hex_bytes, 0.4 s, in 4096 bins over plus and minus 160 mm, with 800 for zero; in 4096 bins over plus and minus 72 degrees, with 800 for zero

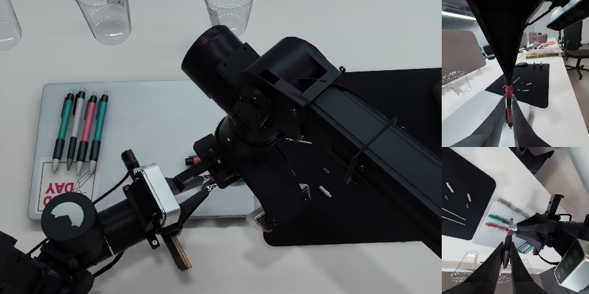R -13 692 312, -24 97 7, -80 -16 -58, 12. L -34 745 311, 88 4 48, 47 18 -87, 9. Camera 849, -2 90 44, 100 2 0

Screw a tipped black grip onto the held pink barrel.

80280481A8007FE804FFF800800800800800800FFF
